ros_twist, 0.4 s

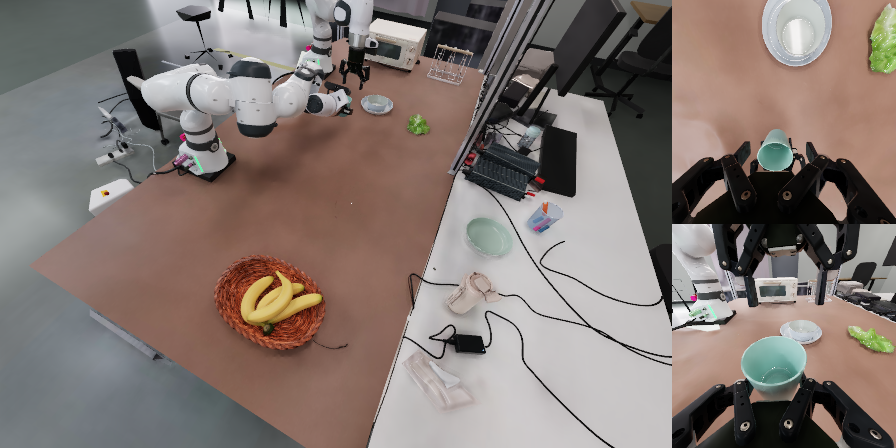R 372 44 109, 1 88 -47, 100 -1 0, 68. L 388 96 201, 2 -13 -99, 99 -12 4, 89. Camera 866 -1153 875, -22 55 -80, 90 44 5

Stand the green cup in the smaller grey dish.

right_twist: {linear: {x: 0.021, y: 0.054, z: 0.005}, angular: {x: 0.01, y: 0.00, z: -0.08}}
right_gripper: {position: 0.028}
left_twist: {linear: {x: -0.005, y: -0.046, z: 0.003}, angular: {x: -0.09, y: 0.07, z: 0.15}}
left_gripper: {position: 0.089}
